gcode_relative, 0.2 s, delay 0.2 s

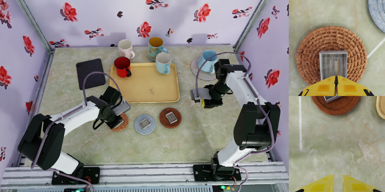R 282 -271 120, -2 26 -96, 100 9 0, 9. L 241 142 45, 16 -19 -97, -75 -66 0, 1. Camera -158 16 955, 51 -1 -86, -2 -100 0

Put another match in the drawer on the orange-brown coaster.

T1 G91 G1 X0.0 Y0.0 Z0.0 A0.0 B0.0 C0.0 S9.0
T2 G91 G1 X0.0 Y0.0 Z0.0 A0.0 B0.0 C0.0 S0.0
